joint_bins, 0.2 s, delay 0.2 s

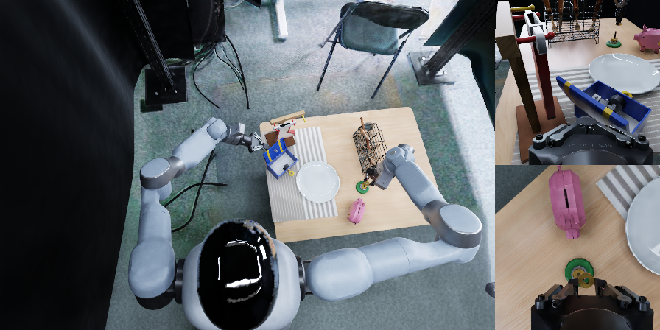R joints 32 14 -100 78 -34 42 -33, 365 -562 99, 0 0 -100, 58 82 0, 23. L joints 0 -79 60 -40 -43 -7 52, 537 -143 89, -7 -82 -57, -100 9 0, 0. Camera 33 -9 1393, 31 -2 -95, -2 -100 1

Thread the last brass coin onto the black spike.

125 131 127 124 126 127 133 24 128 128 128 128 128 128 128 0
